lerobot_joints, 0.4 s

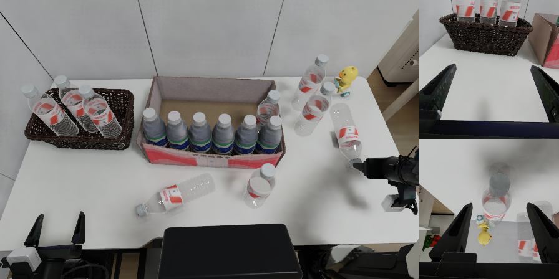R joints -35 90 -52 30 15 147, 245 -455 83, 50 -1 -87, 0 100 -2, 65. L joints 1 2 -3 6 1 -2, 120 336 113, 100 2 -2, 2 -100 6, 92. Camera -16 -10 708, 49 -1 -87, -3 -100 0
{"right_j1.pos": -35.1, "right_j2.pos": 89.6, "right_j3.pos": -51.9, "right_j4.pos": 30.3, "right_j5.pos": 15.2, "right_j6.pos": 147.0, "right_grip.pos": 71, "left_j1.pos": 1.0, "left_j2.pos": 2.0, "left_j3.pos": -3.2, "left_j4.pos": 5.5, "left_j5.pos": 0.9, "left_j6.pos": -2.5, "left_grip.pos": 100}

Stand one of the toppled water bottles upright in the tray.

{"right_j1.pos": -34.5, "right_j2.pos": 90.6, "right_j3.pos": -51.0, "right_j4.pos": 29.0, "right_j5.pos": 15.0, "right_j6.pos": 148.0, "right_grip.pos": 72, "left_j1.pos": 1.0, "left_j2.pos": 2.0, "left_j3.pos": -3.2, "left_j4.pos": 5.5, "left_j5.pos": 0.9, "left_j6.pos": -2.5, "left_grip.pos": 100}
